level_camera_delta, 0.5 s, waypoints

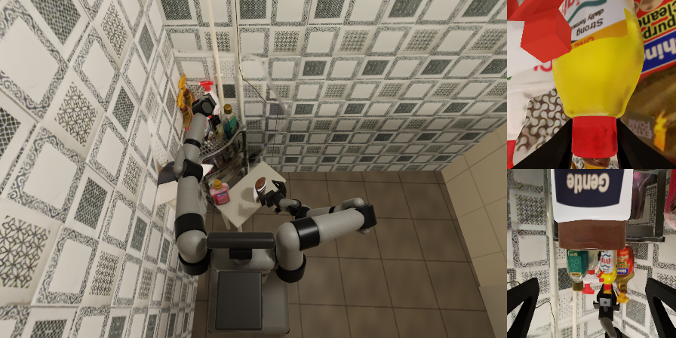R 54 1152 515, -52 36 77, -83 -1 -56, 89. L -270 983 867, -49 72 50, -72 0 -70, 32. Camera 1229, 0 88 47, 100 0 0

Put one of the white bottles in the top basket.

R500500500500500500501 L506501501499502499468
